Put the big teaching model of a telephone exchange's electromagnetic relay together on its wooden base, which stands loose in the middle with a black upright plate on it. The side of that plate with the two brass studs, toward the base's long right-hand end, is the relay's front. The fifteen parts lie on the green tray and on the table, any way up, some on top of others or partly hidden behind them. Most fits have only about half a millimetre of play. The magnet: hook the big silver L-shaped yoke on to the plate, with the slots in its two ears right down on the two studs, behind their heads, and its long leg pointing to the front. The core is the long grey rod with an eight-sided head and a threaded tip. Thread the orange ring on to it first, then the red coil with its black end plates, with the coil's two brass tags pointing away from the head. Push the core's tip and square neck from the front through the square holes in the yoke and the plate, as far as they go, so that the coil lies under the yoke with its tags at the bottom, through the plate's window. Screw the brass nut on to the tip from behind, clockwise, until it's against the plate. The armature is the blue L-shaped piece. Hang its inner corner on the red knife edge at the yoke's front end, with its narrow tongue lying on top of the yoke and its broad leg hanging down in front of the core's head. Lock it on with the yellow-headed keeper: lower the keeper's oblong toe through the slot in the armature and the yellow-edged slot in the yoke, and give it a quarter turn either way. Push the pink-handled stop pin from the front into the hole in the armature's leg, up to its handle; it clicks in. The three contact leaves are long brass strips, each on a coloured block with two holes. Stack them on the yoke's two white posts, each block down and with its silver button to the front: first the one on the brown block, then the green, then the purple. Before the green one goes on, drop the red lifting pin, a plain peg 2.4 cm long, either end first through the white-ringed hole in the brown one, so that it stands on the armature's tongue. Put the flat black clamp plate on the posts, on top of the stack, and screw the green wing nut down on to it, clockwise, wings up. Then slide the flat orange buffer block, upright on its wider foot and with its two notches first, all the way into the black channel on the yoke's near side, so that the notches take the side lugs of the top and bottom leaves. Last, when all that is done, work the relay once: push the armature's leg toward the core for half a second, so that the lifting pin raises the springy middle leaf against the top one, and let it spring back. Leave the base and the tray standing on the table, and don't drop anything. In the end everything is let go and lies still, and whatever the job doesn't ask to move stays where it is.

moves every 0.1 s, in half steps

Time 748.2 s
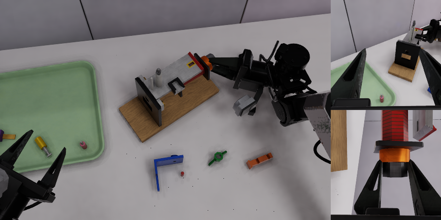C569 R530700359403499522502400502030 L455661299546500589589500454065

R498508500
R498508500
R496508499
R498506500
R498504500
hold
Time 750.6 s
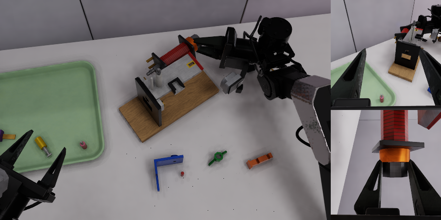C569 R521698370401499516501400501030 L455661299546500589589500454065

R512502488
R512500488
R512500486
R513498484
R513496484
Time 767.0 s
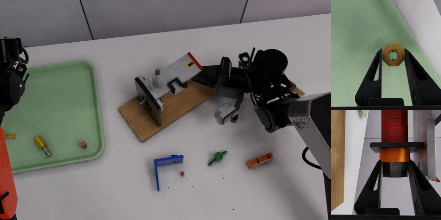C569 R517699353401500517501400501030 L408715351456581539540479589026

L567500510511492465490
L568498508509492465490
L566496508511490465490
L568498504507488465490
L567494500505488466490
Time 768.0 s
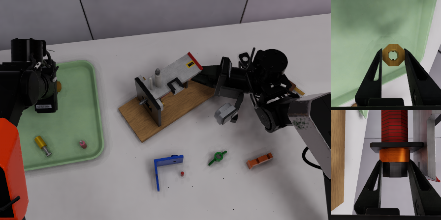C569 R517699353401500517501400501030 L440715350505592539495461592026

L564484491495486467490
L562484491495486467490
L565484487491488466490
L561482485489486468490
L561482485489486468490
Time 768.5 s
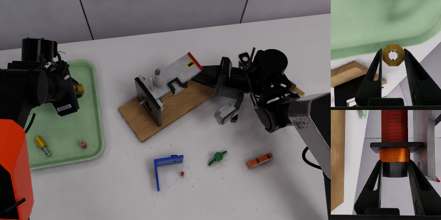C569 R517699352401500517501400501030 L455712347528590534470475592026

L561482483486488470490
L559478480486488470490
L558476480484488469490
L556476478482488471490
L554476476480488473490
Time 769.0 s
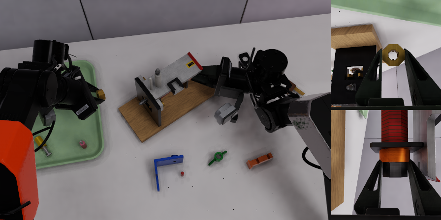C569 R517699352401500517501400501030 L469709341548584524454501589026

L556474478480488473490
L552472475480490473490
L550472475478490472490
L531480484488494484490
L526482488490496488490
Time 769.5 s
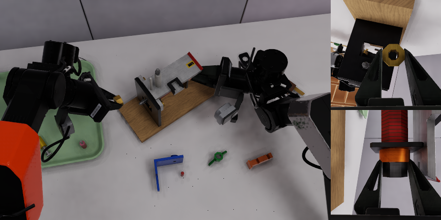C569 R517699352401500517501400501030 L479704336563576515449526582026

L529478484486494486490
L531480482486496486490
L522488489493498491490
L517488492493498493490
L518486490493498491490
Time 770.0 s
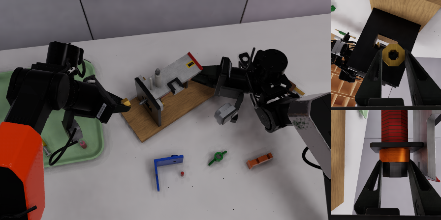C569 R517699352401500517501400501030 L484701333570571510448540576026

L520488491493498491490
L517488492493498493490
L515488492495498493490
L515488492495498493490
L515490492495498493490
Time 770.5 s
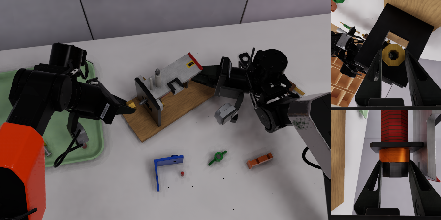C569 R517699352401500517501400501030 L487700331574567507449549571026

L511492496
L506494499
L504494499
L504494499
L504494501
L504494501
L504496501
L502496500
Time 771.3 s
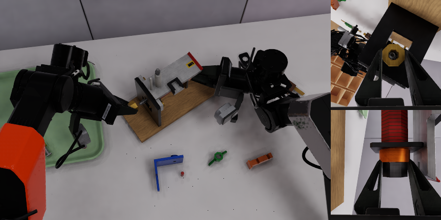C569 R517699352401500517501400501030 L488700330575566507449550571026

hold
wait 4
L506506503498502500490
L511512506496506499490
L517514511
L516518513496500501490
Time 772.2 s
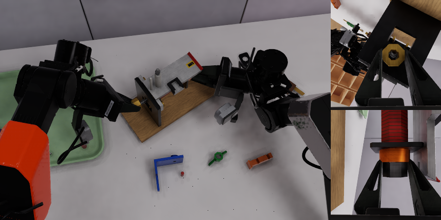C569 R517699352401500517501400501030 L490699332575566505451550571026

L518514513
L518508513
L511504508515500510490
L505502505530500517490
L506494501537502522490
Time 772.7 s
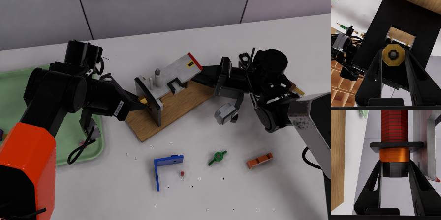C569 R517699352401500517501400501030 L493700334570570513448538576026

L501492496533500523490
L501494496533500523490
L500496498535500521490
L500496498533500521490
L498496498533500523490
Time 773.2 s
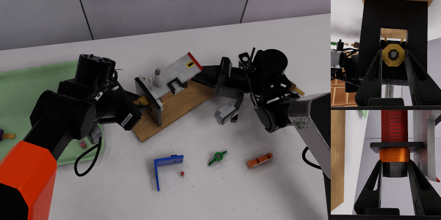C569 R517699352401500517501400501030 L493700334556576534444505582026

L498496498535500523490
L498498498535500523490
L498498498533500523490
L498498498533500521490
L498498498533500521490
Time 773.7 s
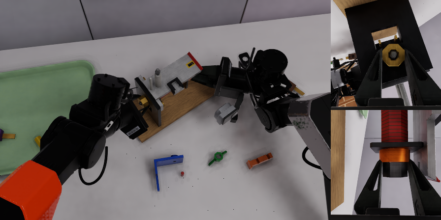C569 R517699352401500517501400501030 L493700334541572556447469579026

L498498498533498521490
L498498498533498521490
L499498496533498521490
L499500496533498523490
L498500498533500523490
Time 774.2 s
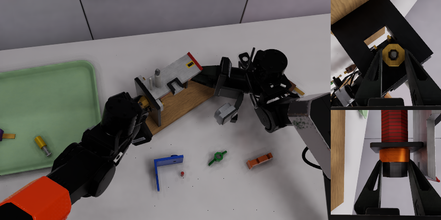C569 R517699352401500517501400501030 L493699334527560576456438565026

L500502498531500521490
L500506498531498521490
L500506498531498523490
L500508498531498523490
L500508498531500521490
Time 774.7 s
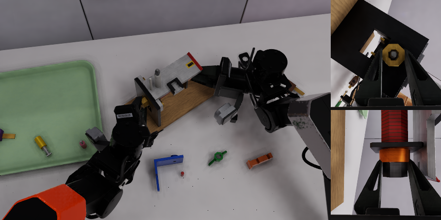C569 R517699352401500517501400501030 L493699334517540590471415543026

L500508498531500521490
L500508498529498521490
L498508498529498521490
L500508498531498521490
L500508500531498521490
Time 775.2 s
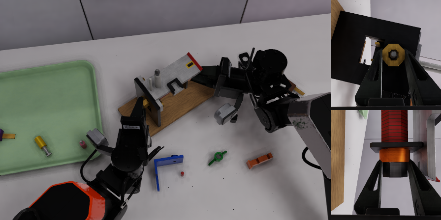C569 R517699352401500517501400501030 L493699334512516598490402517026

L500508500519498511490
L500508500506500503490
L498506500
L496504499
L498504500
L498504500
